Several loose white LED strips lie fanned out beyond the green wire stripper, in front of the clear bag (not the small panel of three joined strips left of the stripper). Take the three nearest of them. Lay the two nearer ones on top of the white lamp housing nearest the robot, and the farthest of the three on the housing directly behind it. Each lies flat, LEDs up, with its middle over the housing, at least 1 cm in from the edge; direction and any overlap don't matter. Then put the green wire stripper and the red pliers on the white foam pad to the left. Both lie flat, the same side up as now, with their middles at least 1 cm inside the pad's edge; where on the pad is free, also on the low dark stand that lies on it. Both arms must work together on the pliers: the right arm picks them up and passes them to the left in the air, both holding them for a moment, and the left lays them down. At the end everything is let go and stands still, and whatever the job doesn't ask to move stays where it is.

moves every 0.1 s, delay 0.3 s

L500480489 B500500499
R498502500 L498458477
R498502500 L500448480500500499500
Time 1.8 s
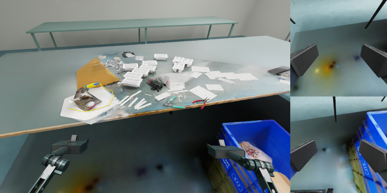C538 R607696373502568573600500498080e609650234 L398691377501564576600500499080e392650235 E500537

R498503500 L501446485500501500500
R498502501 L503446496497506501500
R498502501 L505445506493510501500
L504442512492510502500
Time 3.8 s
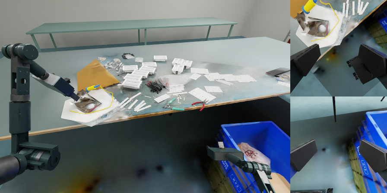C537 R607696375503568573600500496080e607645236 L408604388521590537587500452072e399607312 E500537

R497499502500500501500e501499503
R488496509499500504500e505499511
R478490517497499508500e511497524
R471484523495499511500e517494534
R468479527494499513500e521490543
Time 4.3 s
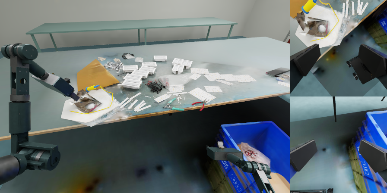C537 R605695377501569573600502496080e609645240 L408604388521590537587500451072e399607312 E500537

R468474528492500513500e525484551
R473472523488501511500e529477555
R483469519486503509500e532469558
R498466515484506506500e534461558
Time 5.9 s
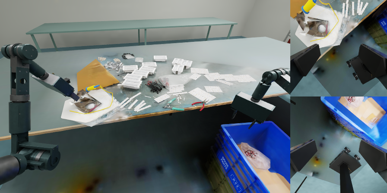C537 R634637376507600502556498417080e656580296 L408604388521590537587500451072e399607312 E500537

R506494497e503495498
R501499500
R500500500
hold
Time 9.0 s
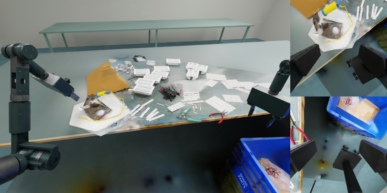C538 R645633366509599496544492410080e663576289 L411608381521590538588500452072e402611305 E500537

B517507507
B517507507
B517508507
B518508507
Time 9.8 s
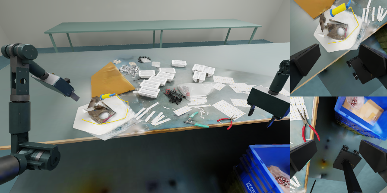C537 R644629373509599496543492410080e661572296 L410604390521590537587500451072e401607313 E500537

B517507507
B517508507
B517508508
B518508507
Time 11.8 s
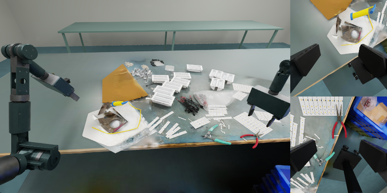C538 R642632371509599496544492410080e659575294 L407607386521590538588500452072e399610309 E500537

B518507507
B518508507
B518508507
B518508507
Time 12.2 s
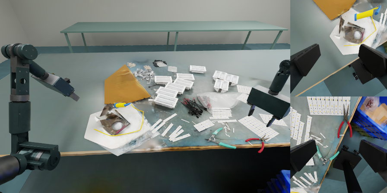C537 R643630371509599496544492410080e660573294 L408605386521590538588500452072e400608310 E500537

B517507507
B517507507
B517507507
B517508507
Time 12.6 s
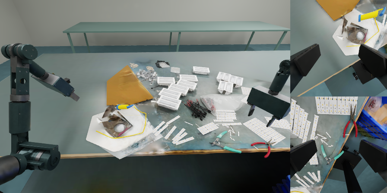C538 R647629371509599496543492410080e664571294 L412604387521590537587500452072e404607311 E500537

B518508507
B518508507
B518507507
B518507507
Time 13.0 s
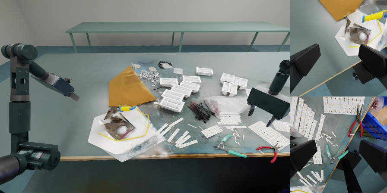C537 R643630374509599496546492411080e663573298 L409605383520590538589500454072e402608307 E500537

B518507507
B518508507
B518508507
B517508507
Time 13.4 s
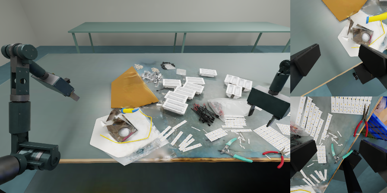C538 R645633370509599496542492410080e662576293 L411608388521590537587500451072e402611312 E500537

B517507507
B517507507
B518507507
B518508507
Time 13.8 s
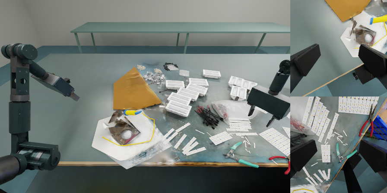C537 R638628371509599496543492410080e655571294 L403603387521590537587500451072e395606311 E500537

B518508507
B518508507
B518507507
B518507507
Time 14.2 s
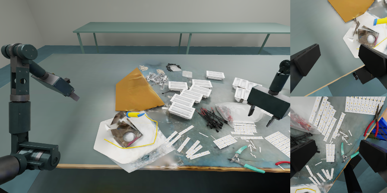C537 R642630372509599496543492410080e659573295 L408605389521590537587500451072e399608312 E500537

B518507507
B517507507
B517508507
B517508507
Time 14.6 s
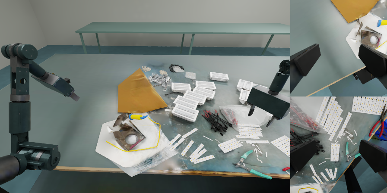C538 R642635368509599496543492410080e660578291 L408610384521590537588500452072e399613308 E500537

B518508507
B518507507
B518507508
B518507508
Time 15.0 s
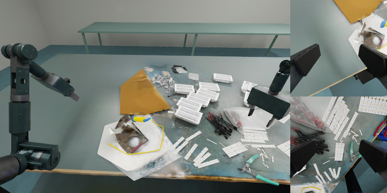C538 R647626370509599496543492410080e664569293 L413601387521590537587500452072e404604310 E500537

B518507507
B518508507
B518508507
B517508507
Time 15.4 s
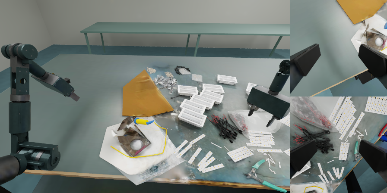C538 R640631373509599496543492410080e657574296 L405606389521590537587500451072e396609313 E500537

B517507507
B517507507
B518507507
B518507507
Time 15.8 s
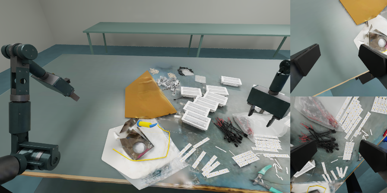C537 R642629372509599496543492410080e660572295 L408604388521590537588500452072e399607311 E500537

B518508507
B518508507
B518508507
B518507507
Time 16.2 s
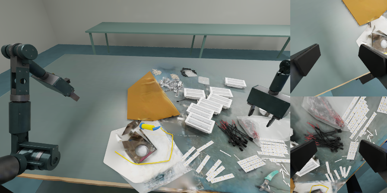C537 R643630370509599496543492410080e660573293 L409605387521590537587500451072e400608311 E500537

B518507507
B518507507
B517507507
B517507507
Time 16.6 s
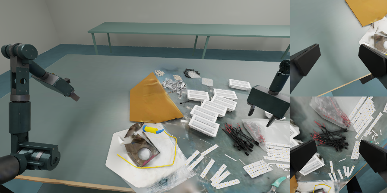C538 R648630372509599496543492410080e665573294 L413605388521590537587500451072e404608312 E500537

B517507507
B513506505
B509504503
B505502502
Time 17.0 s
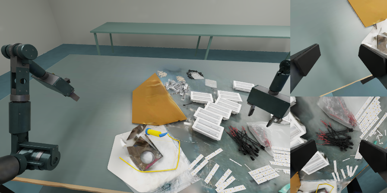C537 R641629373509599496544492411080e659572296 L407604386521590538588500453072e399607310 E500537

hold
hold
hold
R500499500e500499500
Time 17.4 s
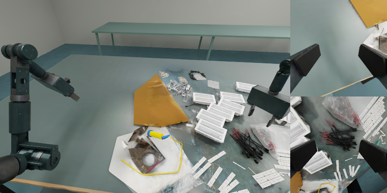C537 R645630372509599496543492410080e662572295 L410604389521590537587500451072e401608313 E500537

R499499501e501497500
R497499501501498500500e501494499
R497499501501497499500e503492498
R497499501501498499500e503488498
R495499501502497499500e504486497
R496499500502497498500e505484496
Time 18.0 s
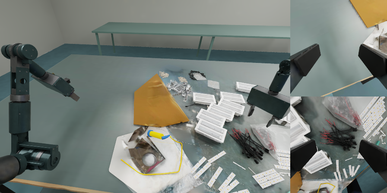C537 R644630372510599496544492411080e662570295 L410604389521590537587500451072e401608313 E500537

R497500498502498498500e506482495
R498501496502498499500e507480493
R500502493501498499500e507479492
R502503491501498499500e507478491
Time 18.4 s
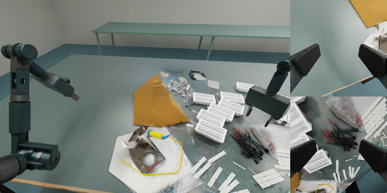C537 R642630372512599500548494412080e664564293 L410604389521590537587500451072e401608313 E500537

R504504489e508476489
R507505487e508476488
R510507484500502500500e508476487
R512508481500504500500e508475484
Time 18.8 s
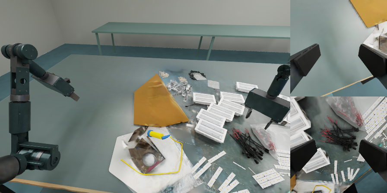C537 R642632369512599502551495414080e667555290 L410604389521590537587500451072e401608313 E500537

R515508478500505500500e508475483
R518508476500506501500e508476481
R520509474499507502500e508477480
R522509473499508501500e507478480
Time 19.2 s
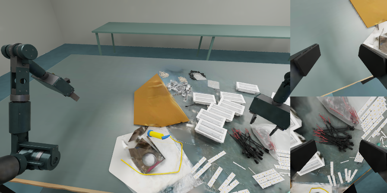C537 R646636361512599502547496412080e671545284 L410604389521590537587500451072e401608313 E500537

R524508472500510501500e506479479
R524508471500511502500e506480478
R525508471500512502500e505482478
R525508471500512502500e505484479
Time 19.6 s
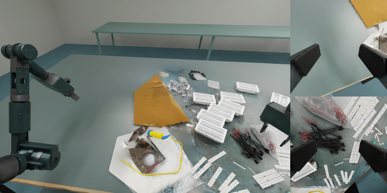C537 R654640349509600500536497407080e673535275 L410605389521590537587500451072e401608313 E500537

R524507472500512502500e504486479
R523506474500513502500e504487480
R522506475501512502500e503488481
R521506476501511501500e503490481
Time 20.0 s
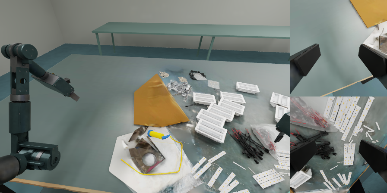C537 R664644337505600499519498402080e676528266 L410605389521590537587500451072e401608313 E500537

R519505478501511501500e502492484
R516504482501510501500e502493486
R514503484500509501500e501495488
R511502488501507501500e501496490
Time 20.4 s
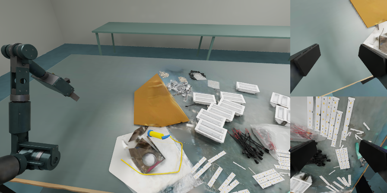C537 R672647326502600500502499400080e677524259 L410605389521590537587500451072e401608313 E500537

R509501491501505500500e501496492
R506501495500503500500e500498496
R503500498e500499498
hold
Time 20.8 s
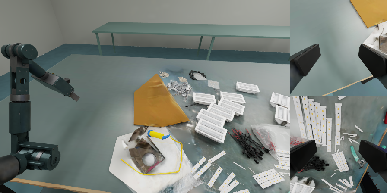C537 R676648321501600500492500400080e677522254 L410605389521590537587500451072e401608313 E500537

hold
hold
hold
hold
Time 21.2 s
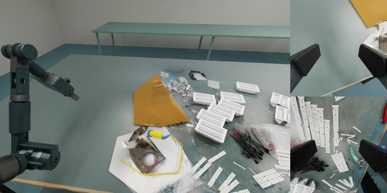C537 R676648320501600500491500400080e677523256 L410605389521590537587500451072e401608313 E500537

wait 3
R504509501e500502506
R516530503500500501500e498509522
R527545502e497515533
R525538498499500499500e497514527
R512517497e499506511
R502504498
hold
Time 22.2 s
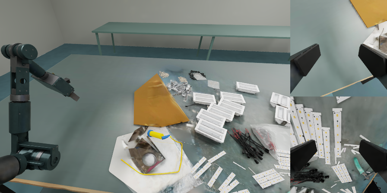C537 R686663320500600500490500401080e677526262 L410605389521590537587500451072e401608313 E500537

hold
hold
R504500501500499500460
R507502501500499500460
R507502501500500500471
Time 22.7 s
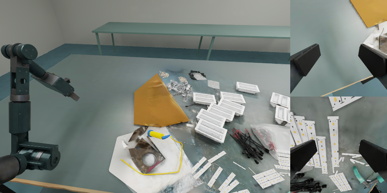C537 R686664319500600499490499401080e677528264 L410605389521590537587500451072e401608313 E500537

R507502501500500500485
R506502501500500500494
R504501500
R504501501
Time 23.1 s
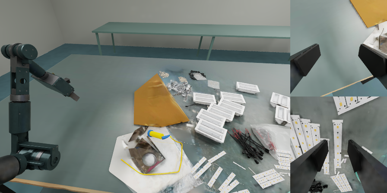C537 R689664321500600500492500400032e677529264 L410605389521590537587500451072e401608313 E500537

R504501501
R504501500
R504501500
R504501501500499500500
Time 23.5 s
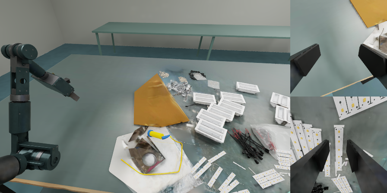C537 R690665321500600500492500400031e677530265 L410605389521590537587500451072e401608313 E500537

R504501501
R504501500
R503501500
R503501501
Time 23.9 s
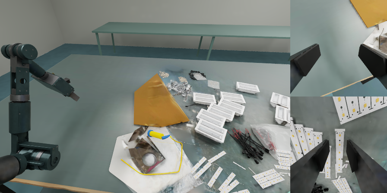C537 R692665322500600500493500400031e678531265 L410605389521590537587500451072e401608313 E500537

R502501501
R501502500
R500503500
R500503500
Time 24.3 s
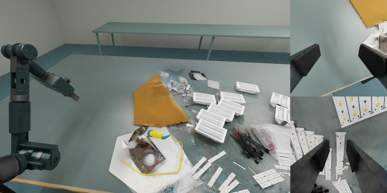C537 R693666322500600500492500400031e678531265 L410605389521590537587500451072e401608313 E500537

hold
hold
hold
hold
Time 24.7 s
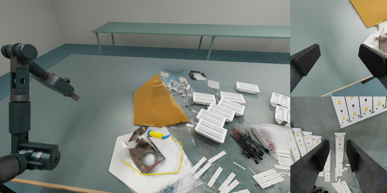C537 R693667322500600499492499400031e678532265 L410605389521590537587500451072e401608313 E500537

R500501499
R500503497
R500503497
R499502499
R500502500
R500503500
R500503499
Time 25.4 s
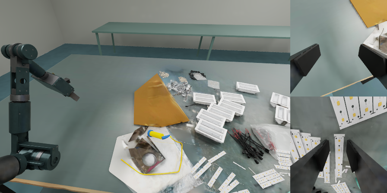C537 R694668321500600500492500400031e678533265 L410605389521590537587500451072e401608313 E500537

R500502499
R500502500
R500502500
R499502500
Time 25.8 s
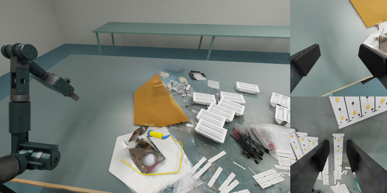C537 R693669321500600499492499400031e678533266 L410605389521590537587500451072e401608313 E500537

R499502500
R500500500
R500500500
hold
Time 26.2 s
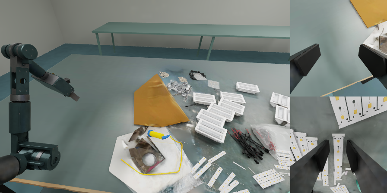C537 R693670321500600500492500400030e678533266 L410605389521590537587500451072e401608313 E500537

R500499500
R500498499
hold
R500500500
hold
R499500500500500500495
R499500500500500500495
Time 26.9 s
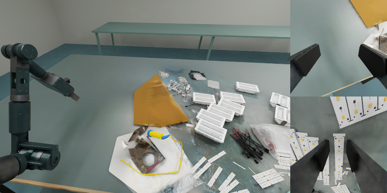C537 R693669321500600500492500400030e678533266 L410605389521590537587500451072e401608313 E500537

R500500501500500500492
R500500500500500500492
R500500500500500500492
R500500500500500500492
R500500500500500500493
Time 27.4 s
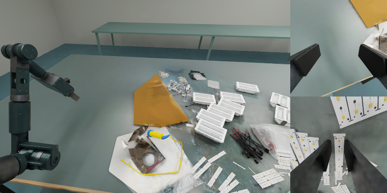C537 R693669321500600500492500400021e678533266 L410605389521590537587500451072e401608313 E500537

R500500500500500500494
R500500500500500500495
R500500500500500500495
R500492500500500500506
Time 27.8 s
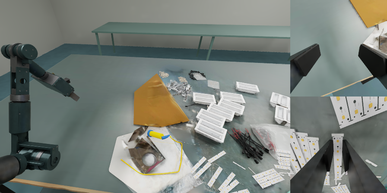C537 R693669322500600500492500400015e678533266 L410605389521590537587500451072e401608313 E500537

R500484500
R495472505
R492463507
R495477506
R499493504
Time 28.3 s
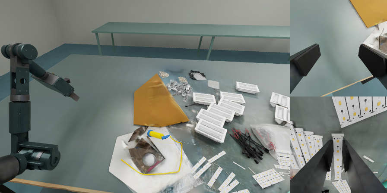C537 R692663322500600500491500400015e678530264 L410605389521590537587500451072e401608313 E500537

hold
hold
hold
R499497507e498498505
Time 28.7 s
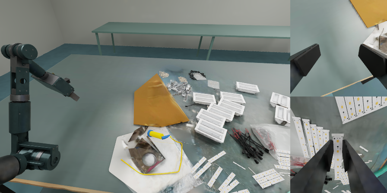C537 R691657324500600501491501400015e676526263 L410605389521590537587500451072e401608313 E500537

R494490525500501498500e491495519
R483483547501503495500e481491537
R467480568502504495500e470490553
R446482580502503496500e459494563
R424488583501502497500e450501567
R402497578501502499500e442508566
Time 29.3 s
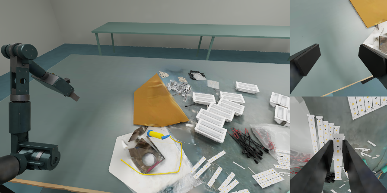C537 R685651340505600501486502401015e669524276 L410605389521590537587500451072e401608313 E500537

R386506566501501502500e437514561
R381512548499501504500e439518550
R391515530498501504500e446521538
R410516515498500504500e456517527
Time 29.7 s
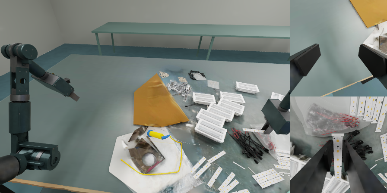C537 R646648375506600504481505402015e648526302 L410605389521590537587499451072e401608313 E500537

R444509507499500503500e473510514
R479503501e490504505
R497501500
hold
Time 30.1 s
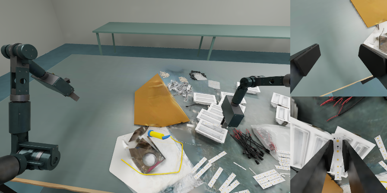C537 R606654383499600500480500402015e630532315 L410605389521590537588499452072e401608313 E500537

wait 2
R504504499
R508508499
R509509499
R507508499
